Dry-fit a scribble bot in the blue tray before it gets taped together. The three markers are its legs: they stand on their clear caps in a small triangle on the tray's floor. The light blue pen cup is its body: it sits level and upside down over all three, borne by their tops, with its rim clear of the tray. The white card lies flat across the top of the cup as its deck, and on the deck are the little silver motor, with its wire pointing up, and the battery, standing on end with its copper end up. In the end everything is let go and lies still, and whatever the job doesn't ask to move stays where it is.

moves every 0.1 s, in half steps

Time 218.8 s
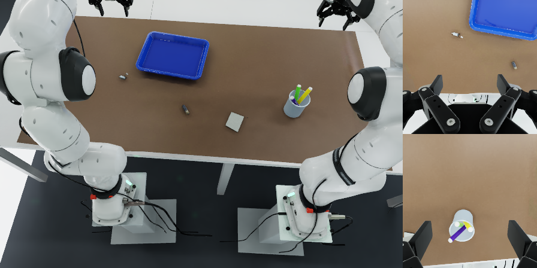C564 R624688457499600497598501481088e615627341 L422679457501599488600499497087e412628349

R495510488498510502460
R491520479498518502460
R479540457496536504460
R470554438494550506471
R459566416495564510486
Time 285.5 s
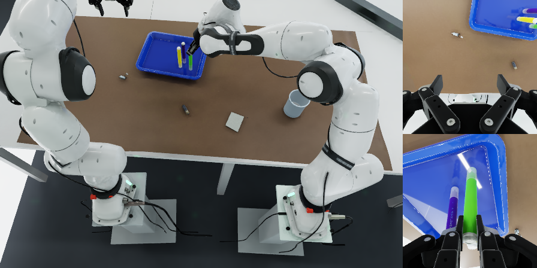C564 R486735470457589517456496410017e590648371 L422679457501599488600499497087e412628349

R472506536508504500490e462522506
R480496527508504500490
R481484517506504502490
R487480511504504504490
R493480510504504504490
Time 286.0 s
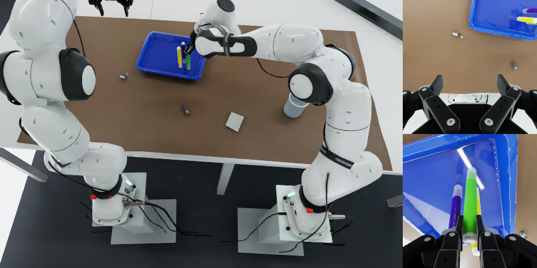C564 R484738473458589519456499410017e586652373 L422679457501599488600499497087e412628349

R494480508504504504490
R494480508504504504490
R492480508504504504490
R494482504
R496488502
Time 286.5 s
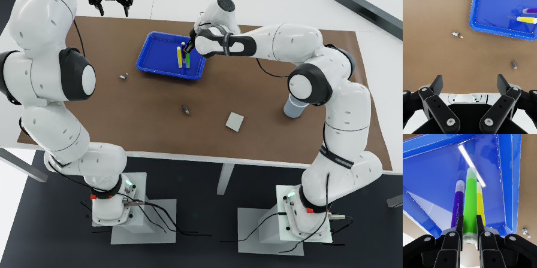C564 R483737474457588521455499411017e586652373 L422679457501599488600499497087e412628349

R500492498
R502494498
R506496496
R506496496
R506498496
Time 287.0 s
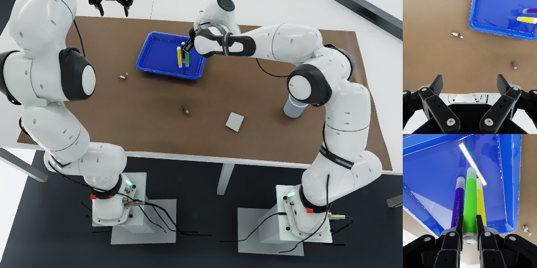C564 R482736475457588522455500411017e585652372 L422679457501599488600499497087e412628349

R504502494
R504504494
R504504494
R504504494
R504502496
R504502496
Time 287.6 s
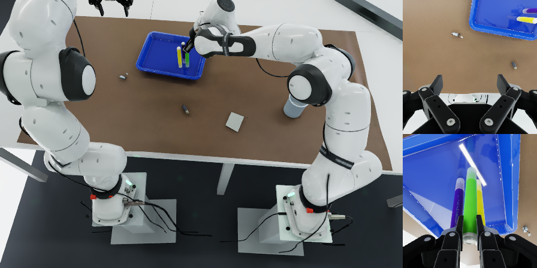C564 R483736474457588522455500411017e586652372 L422679457501599488600499497087e412628349

hold
hold
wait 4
R498504502
R496510502
R496514504
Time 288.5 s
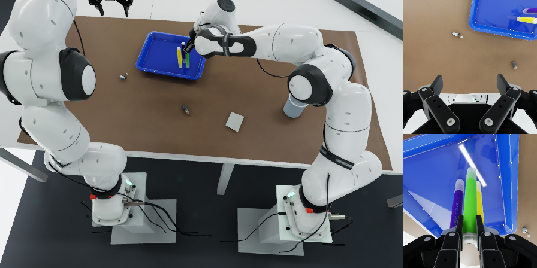C564 R483736474457588521455500411017e586651372 L422679457501599488600499497087e412628349

R494518504
R492516506
R490512507e484510501
R490510509e484510501
R488508509
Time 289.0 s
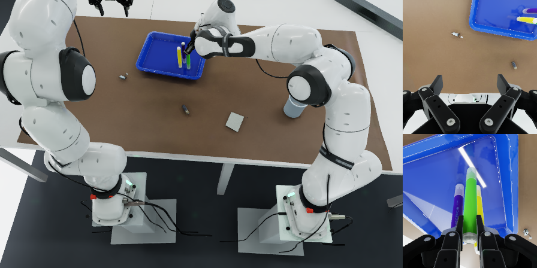C564 R484738474458588521453498412017e585651372 L422679457501599488600499497087e412628349

R486504507
R486500507
R488500509
R492502508
R492502508
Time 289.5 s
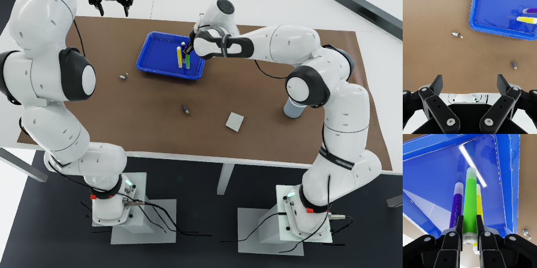C564 R483738474458588521454500411017e584651371 L422679457501599488600499497087e412628349

R494502506
R492502506
R494502504
R496504504
R498502502
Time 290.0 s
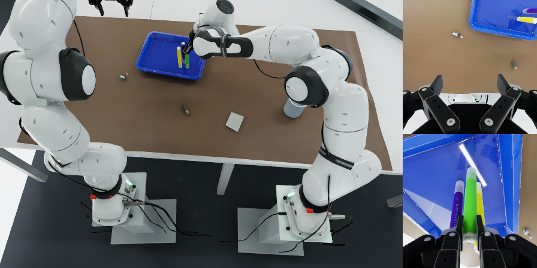C564 R482738474457588522455500411017e584652372 L422679457501599488600499497087e412628349

hold
hold
hold
hold
hold
R502500498500500498525
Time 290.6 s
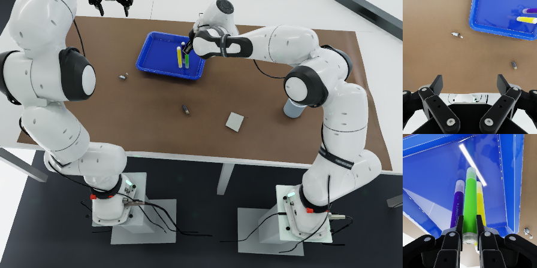C564 R482738475457588522455500411017e584652372 L422679457501599488600499497087e412628349

R502500498500500498525
R502500498500500498525
R502500498500500498516
hold
hold
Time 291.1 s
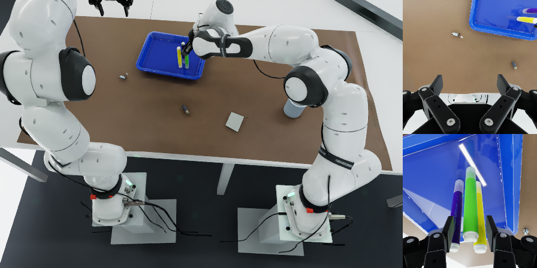C564 R482739474457588522455500411042e583652372 L422679457501599488600499497087e412628349

hold
hold
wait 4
R506478498
R508456496
R510428493
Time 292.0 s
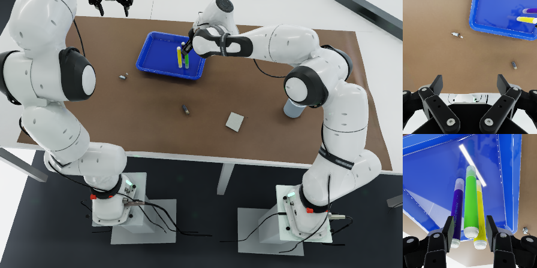C564 R482736474457588521455500411042e584651371 L422679457501599488600499497087e412628349

R513408489500498498500
R553414475500490494500
R590430463497484488500
R637460448497474484500e562424432
R668486432497468482500
